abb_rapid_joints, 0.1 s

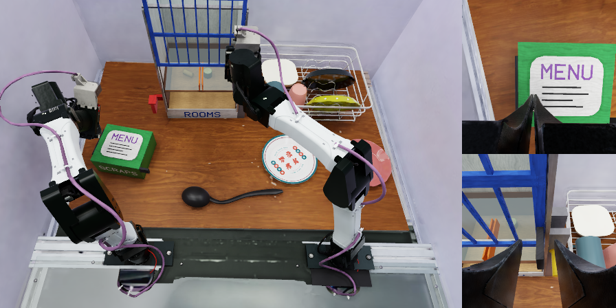R joints 45 115 109 -6 41 8, 485 24 317, 99 5 -14, 5 -100 -1, 38. L joints 30 85 73 -44 25 33, 332 445 160, 65 -11 -75, -16 -99 0, 0. Camera -168 68 934, 49 -3 -87, 1 -100 5
T_ROB_R: MoveAbsJ [44.6,114.9,109.2,-5.6,41.0,8.1], vmax, fine, tool0;
T_ROB_R: g_MoveTo 37.6;
T_ROB_L: MoveAbsJ [30.4,85.4,73.2,-44.2,24.6,33.4], vmax, fine, tool0;
T_ROB_L: g_MoveTo 0.0;

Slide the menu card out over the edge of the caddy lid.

T_ROB_R: MoveAbsJ [45.2,113.0,107.0,-4.9,42.5,8.7], vmax, fine, tool0;
T_ROB_R: g_MoveTo 37.9;
T_ROB_L: MoveAbsJ [29.9,84.1,72.9,-44.0,24.5,32.7], vmax, fine, tool0;
